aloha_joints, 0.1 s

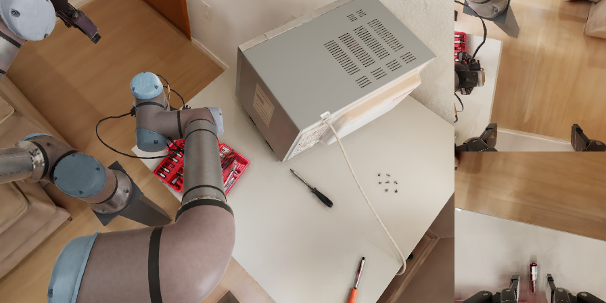R joints 145 -55 88 -123 -89 131, 276 322 35, -1 0 -100, 97 25 0, 34. L joints 110 -120 107 -87 -91 8, 250 533 374, 18 4 -98, -22 97 0, 88. Camera 160 -116 928, 24 26 -93, 74 -67 0
[1.925, -2.097, 1.871, -1.515, -1.589, 0.137, 1.00, 2.528, -0.962, 1.541, -2.153, -1.559, 2.286, 0.39]

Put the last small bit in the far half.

[1.925, -2.097, 1.871, -1.515, -1.589, 0.137, 1.00, 2.536, -0.925, 1.529, -2.178, -1.559, 2.274, 0.28]
